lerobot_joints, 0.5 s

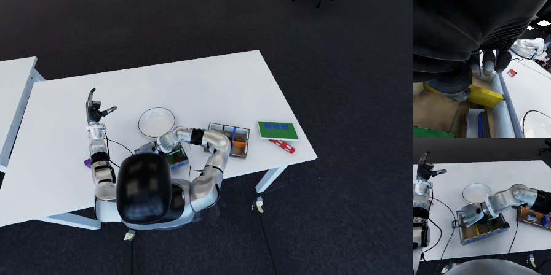R joints -70 -37 70 -7 -38 -40 22, 223 49 72, 28 0 -96, 30 -95 9, 7, tips -9 -87 129, -10 -106 128, 0 -81 80, 14 -82 76, 29 -85 72. L joints -37 27 9 46 7 -20 2, 463 228 197, 71 -70 -3, 63 62 46, 88, tips -18 37 135, -21 148 127, 0 80 79, 14 84 74, 31 84 74. Camera -142 -125 831, 50 -6 -87, -14 -99 0
{"right_j1.pos": -69.8, "right_j2.pos": -37.3, "right_j3.pos": 69.8, "right_j4.pos": -7.1, "right_j5.pos": -37.8, "right_j6.pos": -40.2, "right_j7.pos": 22.1, "right_grip.pos": 8, "right_thumb_x.pos": -8.9, "right_thumb_y.pos": -86.6, "right_thumb_z.pos": 129.2, "right_index_x.pos": -10.0, "right_index_y.pos": -106.2, "right_index_z.pos": 127.9, "right_middle_x.pos": -0.1, "right_middle_y.pos": -80.7, "right_middle_z.pos": 80.1, "right_ring_x.pos": 14.2, "right_ring_y.pos": -82.4, "right_ring_z.pos": 76.0, "right_little_x.pos": 29.1, "right_little_y.pos": -84.6, "right_little_z.pos": 72.3, "left_j1.pos": -37.1, "left_j2.pos": 26.6, "left_j3.pos": 8.9, "left_j4.pos": 45.6, "left_j5.pos": 6.7, "left_j6.pos": -19.9, "left_j7.pos": 2.3, "left_grip.pos": 100, "left_thumb_x.pos": -17.6, "left_thumb_y.pos": 36.5, "left_thumb_z.pos": 134.9, "left_index_x.pos": -20.9, "left_index_y.pos": 148.1, "left_index_z.pos": 126.7, "left_middle_x.pos": -0.5, "left_middle_y.pos": 80.2, "left_middle_z.pos": 79.5, "left_ring_x.pos": 14.3, "left_ring_y.pos": 83.6, "left_ring_z.pos": 74.1, "left_little_x.pos": 30.7, "left_little_y.pos": 84.0, "left_little_z.pos": 74.4}

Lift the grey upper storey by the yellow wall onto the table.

{"right_j1.pos": -69.6, "right_j2.pos": -34.4, "right_j3.pos": 70.1, "right_j4.pos": -5.0, "right_j5.pos": -40.1, "right_j6.pos": -40.0, "right_j7.pos": 20.3, "right_grip.pos": 0, "right_thumb_x.pos": -8.9, "right_thumb_y.pos": -86.5, "right_thumb_z.pos": 129.2, "right_index_x.pos": -9.9, "right_index_y.pos": -106.1, "right_index_z.pos": 127.8, "right_middle_x.pos": -0.1, "right_middle_y.pos": -80.6, "right_middle_z.pos": 80.1, "right_ring_x.pos": 14.2, "right_ring_y.pos": -82.4, "right_ring_z.pos": 76.0, "right_little_x.pos": 29.1, "right_little_y.pos": -84.6, "right_little_z.pos": 72.3, "left_j1.pos": -37.1, "left_j2.pos": 26.6, "left_j3.pos": 8.9, "left_j4.pos": 45.6, "left_j5.pos": 6.7, "left_j6.pos": -19.9, "left_j7.pos": 2.3, "left_grip.pos": 100, "left_thumb_x.pos": -17.6, "left_thumb_y.pos": 36.5, "left_thumb_z.pos": 134.9, "left_index_x.pos": -20.9, "left_index_y.pos": 148.1, "left_index_z.pos": 126.7, "left_middle_x.pos": -0.5, "left_middle_y.pos": 80.2, "left_middle_z.pos": 79.4, "left_ring_x.pos": 14.3, "left_ring_y.pos": 83.7, "left_ring_z.pos": 74.1, "left_little_x.pos": 30.7, "left_little_y.pos": 84.0, "left_little_z.pos": 74.4}
